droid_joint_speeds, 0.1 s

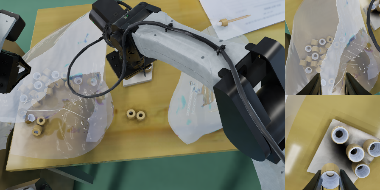R joints 45 123 98 -53 4 12, 337 72 56, 20 12 -97, 54 -84 1, 21. L joints 18 68 69 -68 18 35, 259 279 209, 45 -18 -87, -35 -94 1, 29. Camera 0 1 700, 38 6 -92, 3 -100 -5

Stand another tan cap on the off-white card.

[-0.01, 0.12, 0.10, 0.01, -0.01, 0.00, 0.89, 0.00, 0.00, 0.00, 0.00, 0.00, 0.00, 0.71]
